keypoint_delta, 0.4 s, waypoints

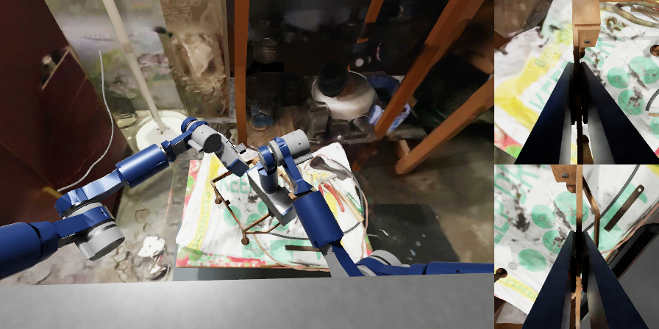R 78 667 328, 14 99 9, 56 0 -83, 3. L -15 669 510, 41 87 27, 56 0 -83, 3. Base. Camera 831, 0 79 61, 100 1 0

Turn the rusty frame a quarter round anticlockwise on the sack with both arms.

R528500525482501504489501524 L469500451463499549456499528 B500500500
